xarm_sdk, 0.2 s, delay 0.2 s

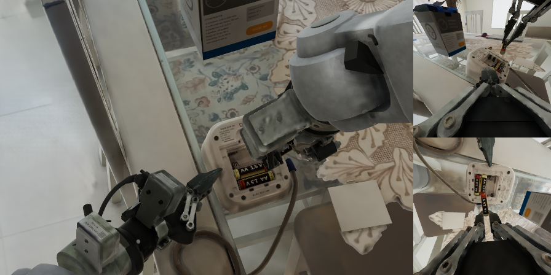R 526 -185 93, 34 -9 -94, 92 23 31, 13. L 534 -83 56, 49 -84 -23, -86 -51 -1, 0. Camera 122 67 815, 52 -17 -84, -31 -95 0
right.set_servo_cartesian([525.7, -185.3, 92.8, 161.8, 9.1, 101.2])
right.set_gripper_position(130)
left.set_servo_cartesian([533.6, -83.3, 56.2, -178.0, -76.5, -61.5])
left.set_gripper_position(0)

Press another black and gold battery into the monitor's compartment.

right.set_servo_cartesian([527.9, -164.4, 87.6, 160.0, 9.1, 93.7])
right.set_gripper_position(0)
left.set_servo_cartesian([531.0, -81.9, 42.6, -180.8, -74.7, -58.7])
